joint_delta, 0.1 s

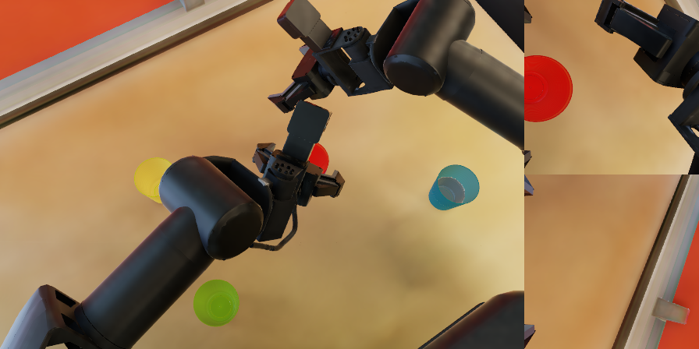R joints -29 -40 29 -100 -46 61 1, 540 -211 134, 56 32 -77, 50 -87 1, 107. L joints -51 15 -74 -98 73 53 32, 386 -157 128, 35 -53 -77, -83 -56 1, 107. Camera 167 53 868, 30 -17 -94, -50 -86 0

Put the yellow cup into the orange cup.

R500523507493500508481499 L498535498455517502513500
